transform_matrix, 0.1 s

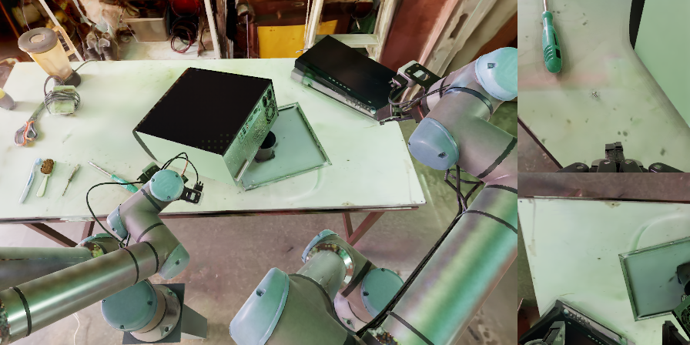R 373 -357 411, 47 3 -88, -3 100 2, 87. L 360 277 77, 39 22 -90, 67 -73 12, 2. Camera -107 9 995, 50 -2 -86, -3 -100 1
right matrix: -0.884 -0.027 0.466 0.373 -0.013 0.999 0.034 -0.357 -0.467 0.024 -0.884 0.411; gripper: 0.087
left matrix: 0.628 0.674 0.388 0.360 0.649 -0.729 0.216 0.277 0.429 0.117 -0.896 0.077; gripper: 0.002

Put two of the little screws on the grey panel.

left matrix: 0.699 0.573 0.428 0.365 0.555 -0.812 0.181 0.237 0.451 0.111 -0.886 0.074; gripper: 0.000
